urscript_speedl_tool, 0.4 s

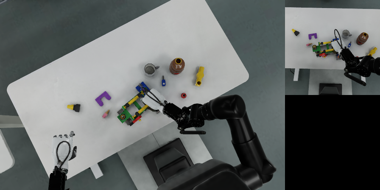R 22 1293 86, -49 77 -40, -63 0 78, 13, tips -66 138 177, -68 168 194, -65 125 143, -84 131 131, -103 137 120. L -290 1140 -76, 32 92 21, -14 -18 97, 46, tips 38 106 195, 40 184 209, 45 124 155, 66 127 146, 87 134 139. Camera 1395, 0 99 11, 100 0 0

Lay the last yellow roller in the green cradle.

speedl(in_tool([0.007, 0.000, 0.006, 0.00, 0.02, 0.01]), a=5) # right
rq_move(255) # right
set_thumb([0.000, 0.000, 0.000]) # right
set_index([0.000, 0.000, 0.000]) # right
set_middle([0.000, 0.000, 0.000]) # right
set_ring([0.000, 0.000, 0.000]) # right
set_little([0.000, 0.000, 0.000]) # right
speedl(in_tool([0.000, 0.000, 0.000, 0.00, 0.00, 0.00]), a=5) # left
rq_move(119) # left
set_thumb([0.000, 0.000, 0.000]) # left
set_index([0.000, 0.000, 0.000]) # left
set_middle([0.000, 0.000, 0.000]) # left
set_ring([0.000, 0.000, 0.000]) # left
set_little([0.000, 0.000, 0.000]) # left
